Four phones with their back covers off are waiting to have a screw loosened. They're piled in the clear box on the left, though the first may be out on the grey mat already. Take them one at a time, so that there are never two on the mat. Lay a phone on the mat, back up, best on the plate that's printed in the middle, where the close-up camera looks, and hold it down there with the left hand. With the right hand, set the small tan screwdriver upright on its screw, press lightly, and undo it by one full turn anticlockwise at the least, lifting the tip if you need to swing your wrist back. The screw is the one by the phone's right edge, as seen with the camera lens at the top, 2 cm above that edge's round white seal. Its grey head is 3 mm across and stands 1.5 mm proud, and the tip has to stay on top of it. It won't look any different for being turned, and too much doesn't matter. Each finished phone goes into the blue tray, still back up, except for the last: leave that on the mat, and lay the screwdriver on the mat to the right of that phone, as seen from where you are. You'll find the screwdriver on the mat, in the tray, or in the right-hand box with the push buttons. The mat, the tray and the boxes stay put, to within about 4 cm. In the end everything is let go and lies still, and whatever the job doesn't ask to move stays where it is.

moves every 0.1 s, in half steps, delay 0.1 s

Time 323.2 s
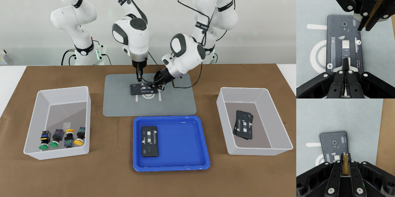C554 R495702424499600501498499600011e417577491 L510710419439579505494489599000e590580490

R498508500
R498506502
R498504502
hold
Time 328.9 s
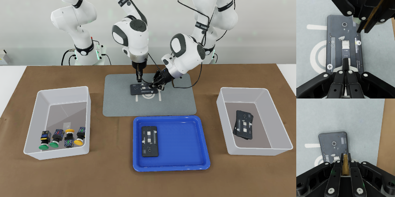C554 R495703424499600501497499600011e417577491 L509710419439579505494489599000e590580490

R491506507500370498490 L498508502
R491506507500360498490 L498508502
R491506507500392498490 L498508502
R490506505502388500490 L498508502
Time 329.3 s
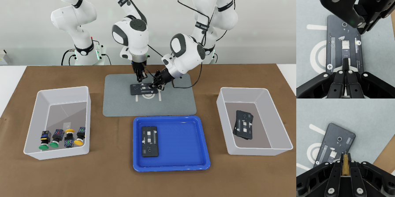C554 R495703425500600500437500578011e417577491 L509710419439579505494489599000e590580490

R490506505502376500490 L498508502
R490506505502358500490 L498508502
R490506503502354500490 L498508502
R490506503502390500490 L498508502
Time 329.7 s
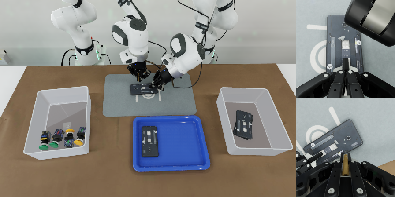C554 R495703425500600500403500524011e417577491 L509710419439579505494489599000e590580490

R490506503502388500490 L498508502
R490506501502376500490 L498508502
R490506501502358500490 L498508502
R490506499502354500490 L498508502
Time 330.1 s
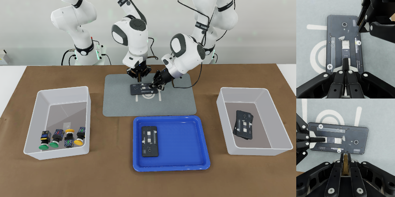C554 R494703425500600500407500463011e417577491 L509710419439579505494489599000e590580490

R490506499502390500490 L498508502
R492506499502388500490 L498508502
R492506499502376500490 L498508502
R494506498502358500490 L498508502
